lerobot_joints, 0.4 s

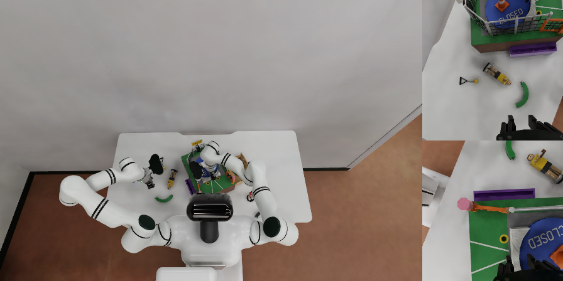R joints 83 114 -118 -48 -121 -89 123, 351 2 152, 1 1 -100, 91 42 1, 30. L joints -54 -30 150 119 86 54 -165, 285 303 254, 18 0 -98, -92 -36 -16, 29. Camera -129 -25 1441, 48 2 -88, -1 -100 -2
{"right_j1.pos": 83.0, "right_j2.pos": 114.2, "right_j3.pos": -117.7, "right_j4.pos": -47.7, "right_j5.pos": -120.6, "right_j6.pos": -89.5, "right_j7.pos": 123.4, "right_grip.pos": 51, "left_j1.pos": -53.5, "left_j2.pos": -29.9, "left_j3.pos": 149.6, "left_j4.pos": 119.0, "left_j5.pos": 86.3, "left_j6.pos": 54.2, "left_j7.pos": -164.5, "left_grip.pos": 50}

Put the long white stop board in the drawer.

{"right_j1.pos": 82.9, "right_j2.pos": 116.5, "right_j3.pos": -118.4, "right_j4.pos": -42.7, "right_j5.pos": -121.4, "right_j6.pos": -86.6, "right_j7.pos": 121.6, "right_grip.pos": 0, "left_j1.pos": -53.5, "left_j2.pos": -29.9, "left_j3.pos": 149.6, "left_j4.pos": 119.0, "left_j5.pos": 86.3, "left_j6.pos": 54.2, "left_j7.pos": -164.5, "left_grip.pos": 51}
